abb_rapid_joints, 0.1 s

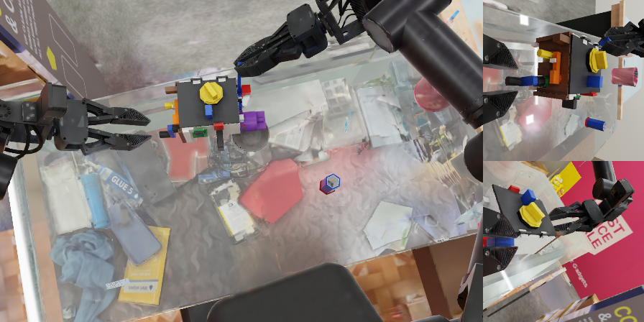R joints -66 -39 62 -71 -56 39 68, 513 -65 109, -13 90 -43, 85 -12 -51, 10. L joints -60 57 -73 -80 45 -3 -70, 452 151 59, -13 -85 -52, -99 12 5, 27. Camera 167 23 961, 20 -5 -98, -24 -97 0
T_ROB_R: MoveAbsJ [-66.2,-39.4,62.1,-71.2,-55.6,39.4,68.5], vmax, fine, tool0;
T_ROB_R: g_MoveTo 9.9;
T_ROB_L: MoveAbsJ [-60.4,57.0,-72.7,-80.5,44.8,-2.9,-70.3], vmax, fine, tool0;
T_ROB_L: g_MoveTo 27.2;

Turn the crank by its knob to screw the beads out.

T_ROB_R: g_MoveTo 0.0;
T_ROB_L: MoveAbsJ [-59.7,55.6,-72.8,-77.5,44.5,-5.4,-71.8], vmax, fine, tool0;
T_ROB_L: g_MoveTo 27.4;
